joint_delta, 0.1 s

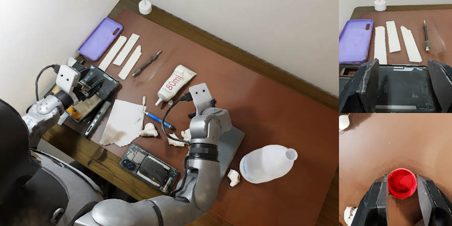R joints -48 -40 27 18 8 57 48, 347 -172 18, 30 30 -90, 72 -70 1, 29. L joints 7 9 2 -38 -5 39 -6, 296 143 75, 94 -14 -32, -15 -99 2, 53. Camera 88 -199 755, 29 14 -95, 45 -89 1

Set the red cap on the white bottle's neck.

R497452482412517569528471 L470503539461434594457499
